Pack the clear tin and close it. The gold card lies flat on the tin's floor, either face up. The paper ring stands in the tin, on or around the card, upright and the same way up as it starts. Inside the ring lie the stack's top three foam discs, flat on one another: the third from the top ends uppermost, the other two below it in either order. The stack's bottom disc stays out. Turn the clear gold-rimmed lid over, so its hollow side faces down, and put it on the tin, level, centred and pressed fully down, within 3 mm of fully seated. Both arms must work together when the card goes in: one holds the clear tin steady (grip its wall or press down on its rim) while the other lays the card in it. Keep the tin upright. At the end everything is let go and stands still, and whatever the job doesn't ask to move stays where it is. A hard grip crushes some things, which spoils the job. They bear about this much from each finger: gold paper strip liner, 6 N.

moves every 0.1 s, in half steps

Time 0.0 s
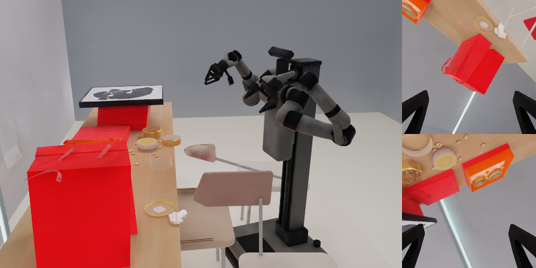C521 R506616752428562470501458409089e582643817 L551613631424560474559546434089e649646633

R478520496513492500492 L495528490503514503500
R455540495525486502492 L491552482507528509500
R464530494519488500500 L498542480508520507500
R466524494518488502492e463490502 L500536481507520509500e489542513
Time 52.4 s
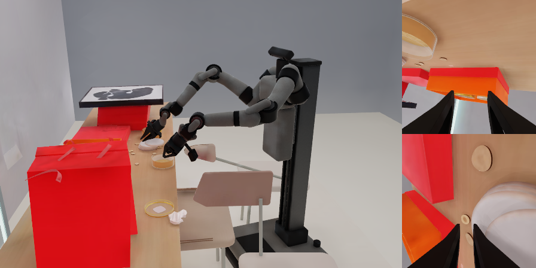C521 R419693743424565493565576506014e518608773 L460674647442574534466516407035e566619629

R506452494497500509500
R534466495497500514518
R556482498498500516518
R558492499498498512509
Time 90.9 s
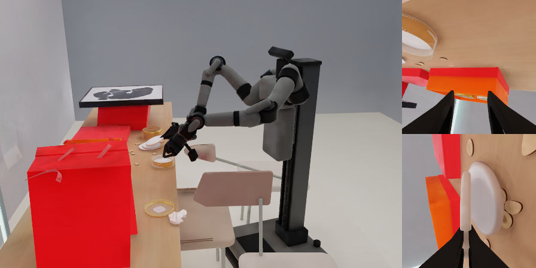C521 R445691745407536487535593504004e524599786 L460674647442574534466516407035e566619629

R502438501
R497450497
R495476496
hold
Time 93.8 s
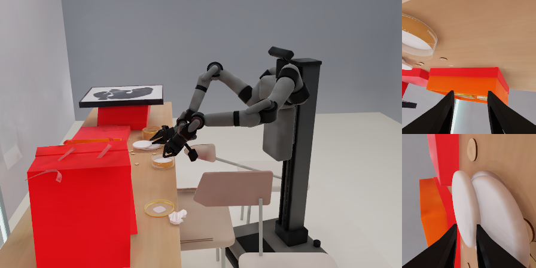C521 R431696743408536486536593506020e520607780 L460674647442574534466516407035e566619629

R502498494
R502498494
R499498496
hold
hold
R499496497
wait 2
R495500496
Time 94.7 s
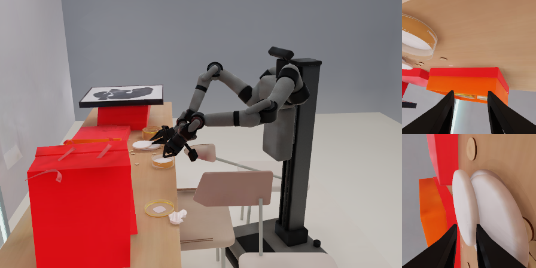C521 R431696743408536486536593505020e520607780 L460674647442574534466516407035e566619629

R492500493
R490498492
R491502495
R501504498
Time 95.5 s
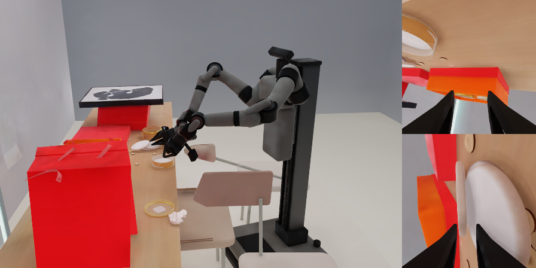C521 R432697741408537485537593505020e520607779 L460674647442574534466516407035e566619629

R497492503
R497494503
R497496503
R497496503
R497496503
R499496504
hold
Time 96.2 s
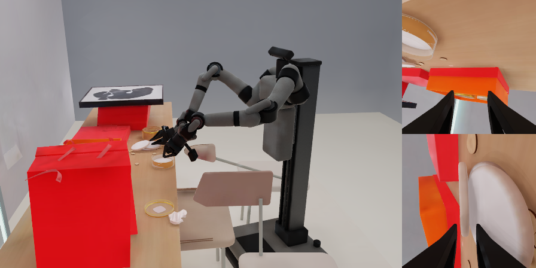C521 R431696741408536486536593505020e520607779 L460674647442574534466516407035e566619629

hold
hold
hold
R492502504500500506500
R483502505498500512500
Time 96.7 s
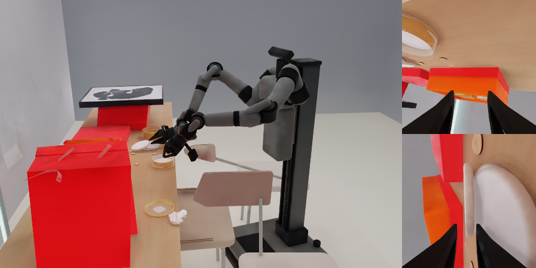C521 R430695742407533486533594504020e520607779 L460674647442574534466516407035e566619629

R478508501499498508500
R479510493
R481506487
R484506486
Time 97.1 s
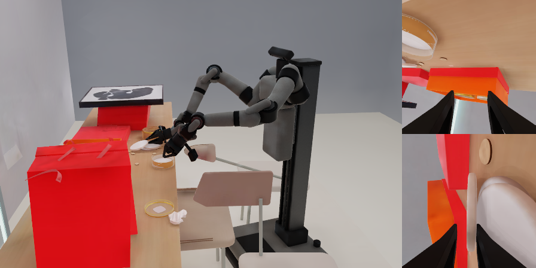C521 R425695743406530487530595504020e519610778 L460674647442574534466516407035e566619629

R495510490501498498487
R501508492501498496487
R503506492501498498494
R503506492
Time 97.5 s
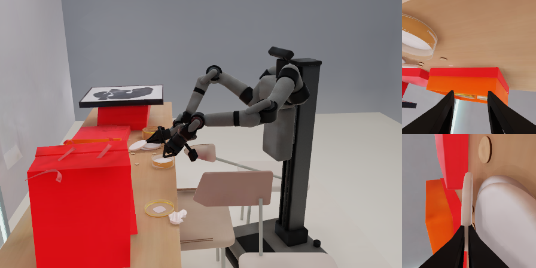C521 R425696742406530486530595504004e519611777 L460674647442574534466516407035e566619629

R502504494
R502504494
R501500496
R501494498
R504480499
R506468500
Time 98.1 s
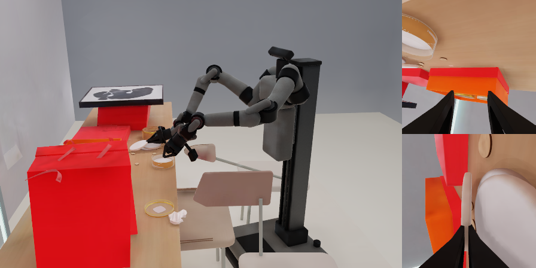C521 R426695741406531485531595504004e519609778 L460674647442574534466516407035e566619629

R513440507
R522420510
R513444511
R499476508
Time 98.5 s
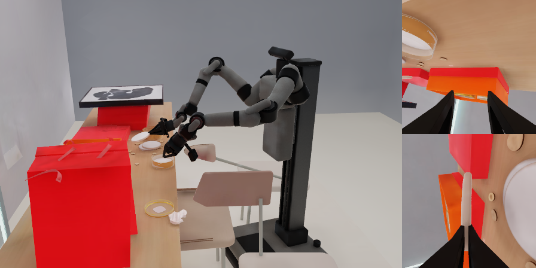C521 R429683740406530485530595504004e522600781 L460674647442574534466516407035e566619629

R499502508
R501506509
R502506507
hold
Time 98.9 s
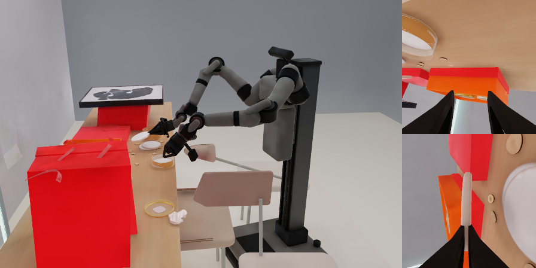C521 R429683741406530485530595504004e522600782 L460674647442574534466516407035e566619629

hold
hold
R514498473501496498500
R527496446501492498500
R530494438499492497500
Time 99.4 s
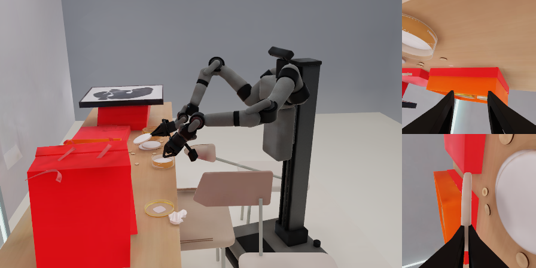C521 R433685737407533483532594506004e522600781 L460674647442574534466516407035e566619629

R527486435498492499500
R529484436499492502500e498500493
R526486437499492502500e499504496
R528492440498492499500
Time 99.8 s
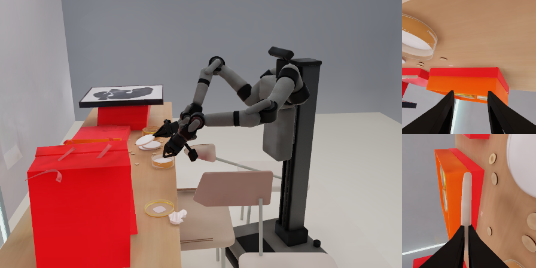C521 R438681724408532478531595508004e521599779 L460674647442574534466516407035e566619629

R533500442499494497500
R534498440499492497500
R538496441500490500500
R546502448500492500500e498510495
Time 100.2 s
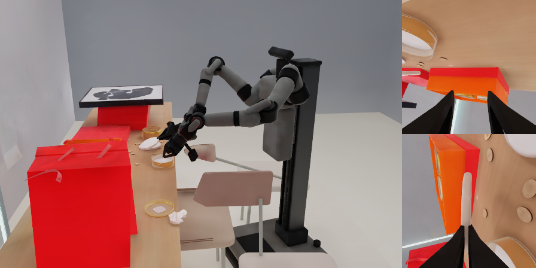C521 R445682714410534474533594510004e521599776 L460674647442574534466516407035e566619629

R546500446498492499500e497514497
R546506453498494499500
R545504456500494500500
R545504450498492499500
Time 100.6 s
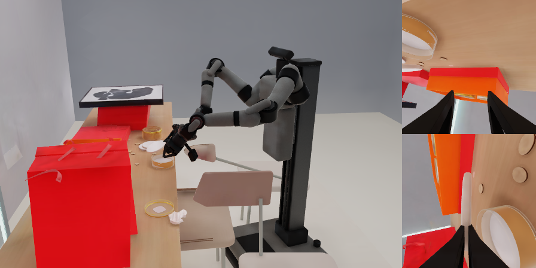C521 R454683705411535469533594511004e520601774 L460674647442574534466516407035e566619629

R528502469
R523502476500496500500
R524502474
R525500471500494500500
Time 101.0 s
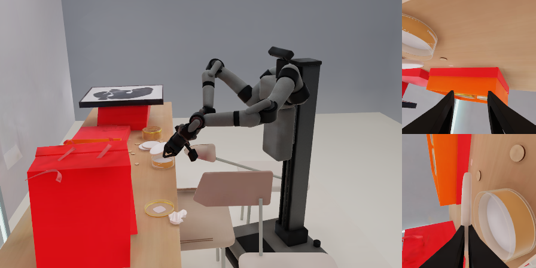C521 R458683701412535467533594513004e520602772 L460674647442574534466516407035e566619629

R521502476
R517500481e498510499
R516498480498498499500e499510502
R514502486
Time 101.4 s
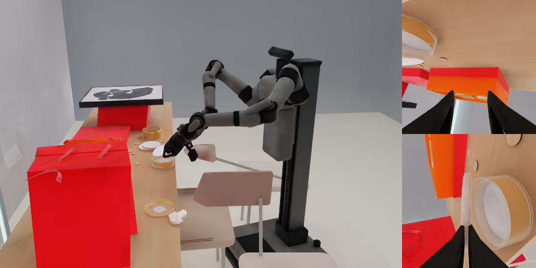C521 R461684697413536466533593514004e519603771 L460674647442574534466516407035e566619629

R512498485498498499500
R514498484
R511498487
R508500490
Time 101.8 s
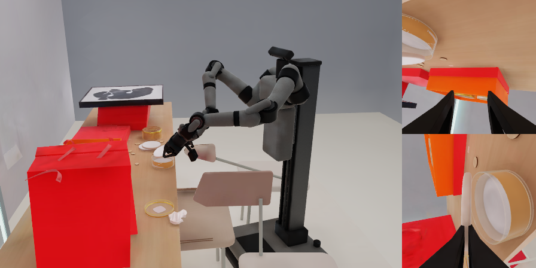C521 R462684696413536465533593513004e519603771 L460674647442574534466516407035e566619629

R505498493
R504496495
R504496495
R502496494
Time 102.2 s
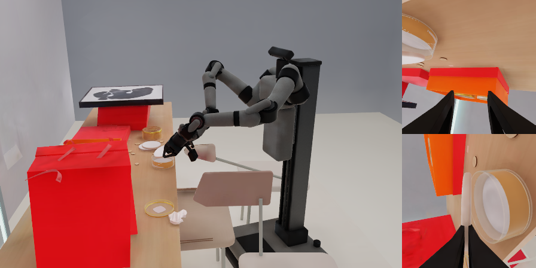C521 R463684696413536465533593513004e519603771 L460674647442574534466516407035e566619629

R502496494
R501498496
hold
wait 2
R499514497
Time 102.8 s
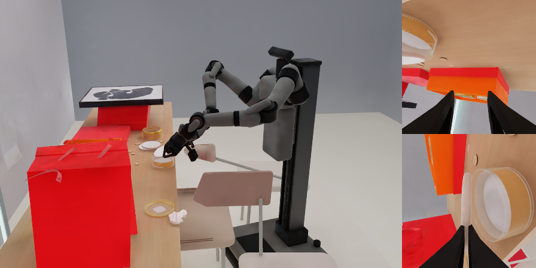C521 R463684695413536465533593513004e519604770 L460674647442574534466516407035e566619629

R498524495
R497530497
R496520499
R496516499
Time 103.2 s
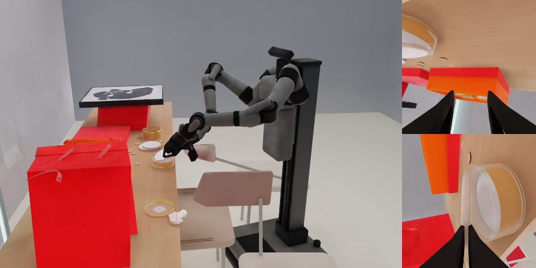C521 R463688694414536465534593513004e518606768 L460674647442574534466516407035e566619629

R494516500
R494520500
R495516502
R495512502
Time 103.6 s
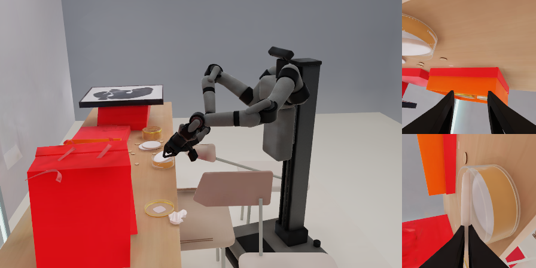C521 R463690694414536465534593513004e518608767 L460674647442574534466516407035e566619629

R494512500
R493508502500498500512
R497502501500498500512
R499500504502500501507
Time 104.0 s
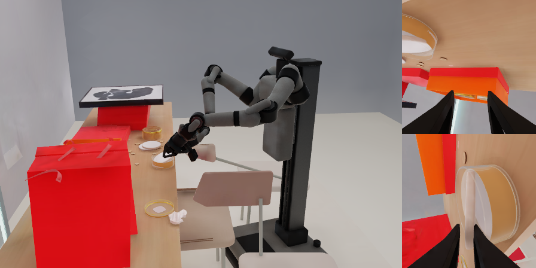C521 R462691693414536464533593513014e517608767 L460674647442574534466516407035e566619629

R499502504
R497502503
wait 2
R507496505
R514492507
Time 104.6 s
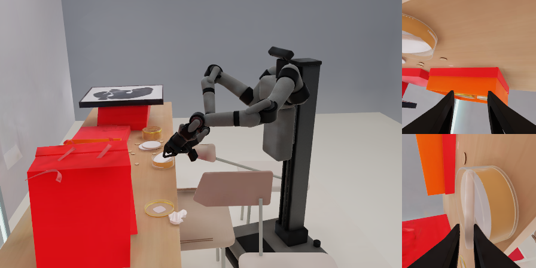C521 R463691694414536464533593514014e518608767 L460674647442574534466516407035e566619629

R523482512
R525472513
R503476533497514501511
R479488558497528501511
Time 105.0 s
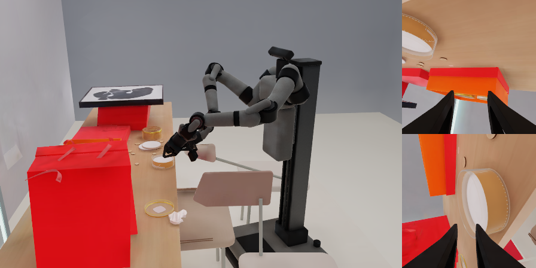C521 R466688699412537470534593513021e519606771 L460674647442574534466516407035e566619629

R471494570498536499516
R474498567498536499512e503500510
R473500565498536499506e500494500
R469502565500534500500
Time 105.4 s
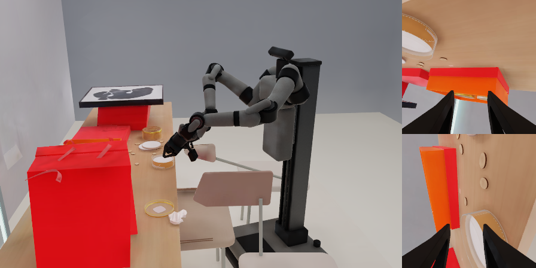C521 R461688713408537492537593502034e519608774 L460674647442574534466516407035e566619629

R463508563500532500500
R463518568500530500500
R463530568501530498500e495502490
R465530562501528498500e493498483
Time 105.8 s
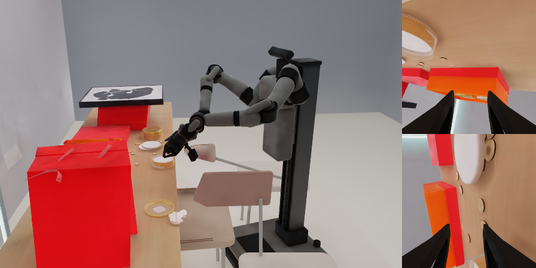C521 R454693726409539513538592495034e519609773 L460674647442574534466516407035e566619629

R475512534500516500500
R479506524499512502500
R482514528500516500500
R483518530500516500500e495504483
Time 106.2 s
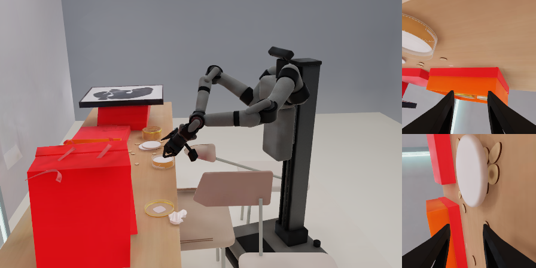C521 R449694731410538522536593490034e518610771 L460674647442574534466516407035e566619629

R489520524501512498500e495500483
R491514520500510500500
R489508513497508501500
R493510514500508500500
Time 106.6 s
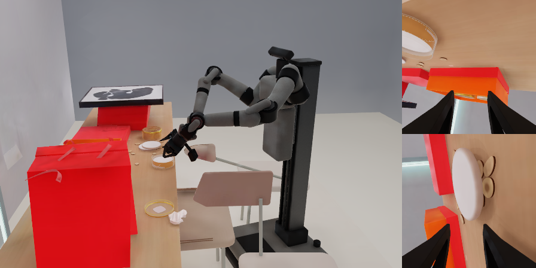C521 R447696734411538527536593488034e517611769 L460674647442574534466516407035e566619629

R497516516501508498500
R497514516500508500500
R496514518500510500500
R498510512500506500500e498500489
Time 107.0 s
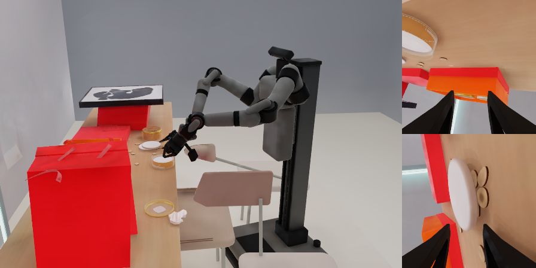C521 R446698737413538531536592486034e517612768 L460674647442574534466516407035e566619629

R500506506e499496491
R501500504
hold
hold
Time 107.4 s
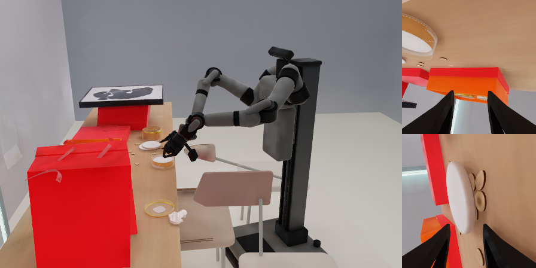C521 R446699737413538532536592486034e517612768 L460674647442574534466516407035e566619629

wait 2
R485502507
R472508513
R468506512
R476506508
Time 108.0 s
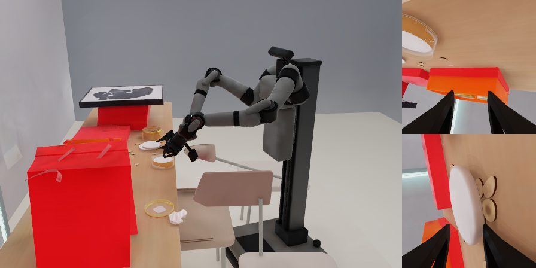C521 R441699739413538532535593486034e517612767 L460674647442574534466516407035e566619629

R486508504
R488506504
R494496500
R497490501503500503500
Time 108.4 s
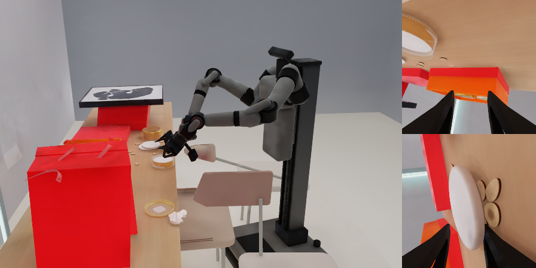C521 R440699740413538532535593486034e516613766 L460674647442574534466516407035e566619629

R499484502506500508500
R497480501506500513500
R501482498505500515500
R503482499506500519500
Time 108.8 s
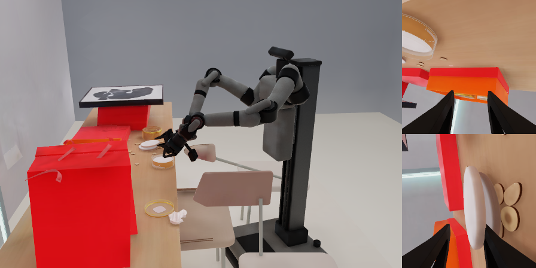C521 R439694741410527534525596490034e516613766 L460674647442574534466516407035e566619629

R503492497505498510500
R504504495
R501504496
R501504496
R501504496
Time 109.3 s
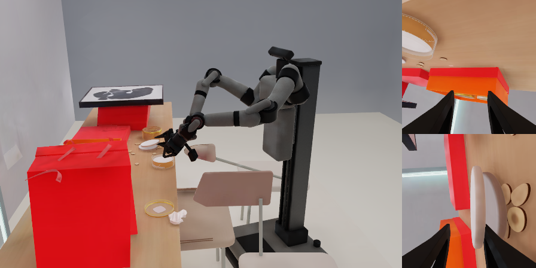C521 R439694741409524534522597491034e516613766 L460674647442574534466516407035e566619629

R501504496
hold
hold
hold
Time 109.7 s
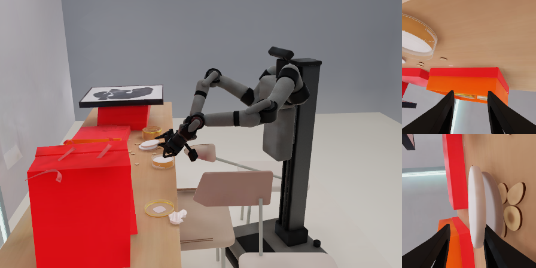C521 R439694741409524534523597491034e516613766 L460674647442574534466516407035e566619629

hold
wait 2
R500500500500500500487
R499500502500500500487
R499500502500500500483
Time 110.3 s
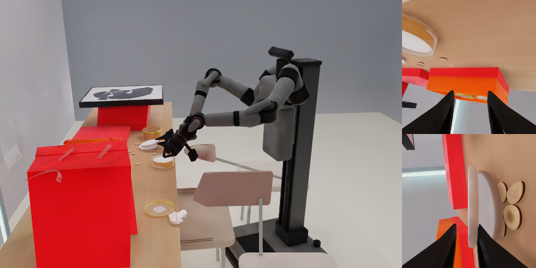C521 R439694740409525534523597491019e516613766 L460674647442574534466516407035e566619629

R497500501499500502491
R497498503499500502491
R499500502500500500495
hold
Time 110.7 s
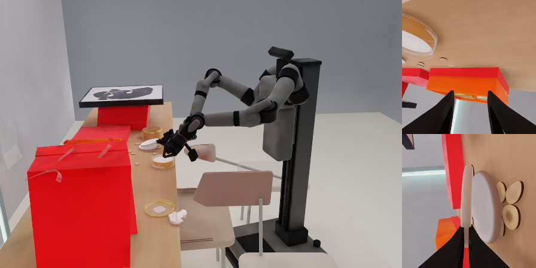C521 R439695740409525534523597491004e516613766 L460674647442574534466516407035e566619629

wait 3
R499496502
R499492502
R500478500
R502466501
R505454498
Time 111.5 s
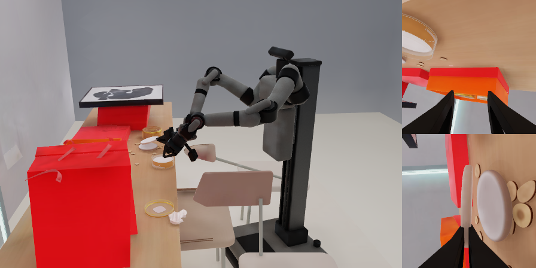C521 R440691740409524533523597492004e517611767 L460674647442574534466516407035e566619629

R512448496
R508464496
R500484500
R501498503
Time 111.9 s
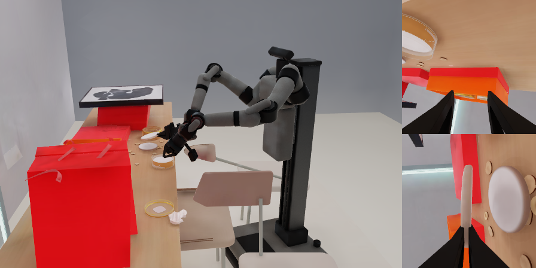C521 R440685739409524533523597492004e518606769 L460674647442574534466516407035e566619629

R503500503
R503500503
R502500505
hold
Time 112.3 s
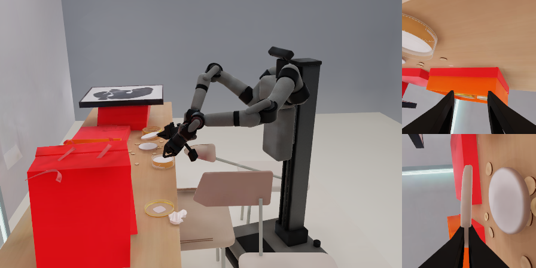C521 R441685740409524533523597491004e518606769 L460674647442574534466516407035e566619629

hold
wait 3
R511498470500488500500
R521496442500476500500
R518494443500478500500
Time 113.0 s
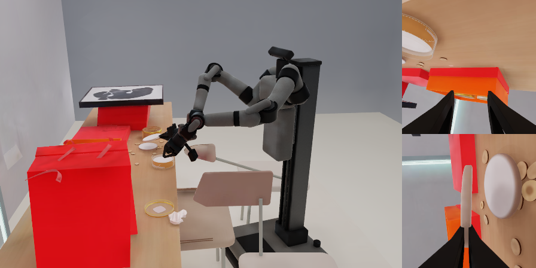C521 R444686734407525526524597494004e518606769 L460674647442574534466516407035e566619629

R514490443500478500500
R516488431500470500500
R517492438500474500500e502498501
R516494442501476498500e500500500
